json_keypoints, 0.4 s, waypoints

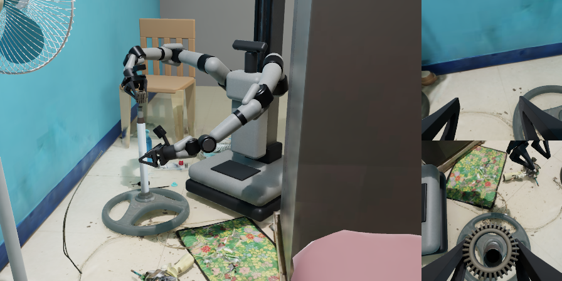R 431 -261 579, 13 69 -71, 99 -17 1, 45. L 612 -37 409, 48 -84 -26, -87 -48 -7, 60. Camera 1560 1132 1021, -71 -62 -34, -66 75 0
{"right": {"points": [415.5, -343.8, 664.9, 399.1, -255.6, 578.8, 463.3, -266.8, 579.8]}, "left": {"points": [554.7, 63.6, 440.9, 577.1, -56.1, 406.4, 647.4, -17.5, 411.8]}}

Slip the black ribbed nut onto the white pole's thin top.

{"right": {"points": [418.8, -352.5, 664.6, 422.2, -267.9, 579.0, 441.9, -271.0, 579.0]}, "left": {"points": [555.2, 63.8, 440.8, 576.0, -56.5, 406.4, 647.9, -17.8, 412.0]}}
